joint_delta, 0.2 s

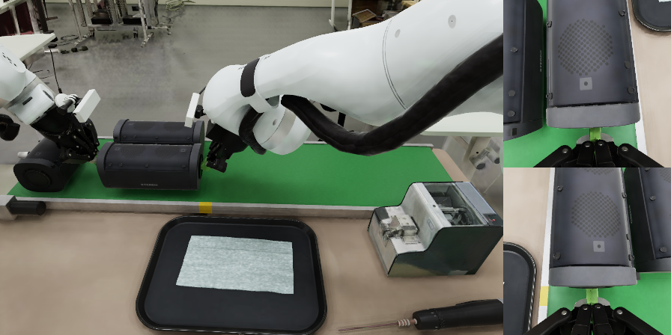R joints 48 25 -9 -102 48 152 -88, 569 99 96, 20 56 -81, 98 -4 21, 0. L joints -5 6 11 -120 -40 124 124, 575 349 98, 6 -49 -87, -100 3 -9, 0. Camera -51 -4 576, 79 -1 -62, 0 -100 1

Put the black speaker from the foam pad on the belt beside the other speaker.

R501539499562491482522500 L507524501531488483508501
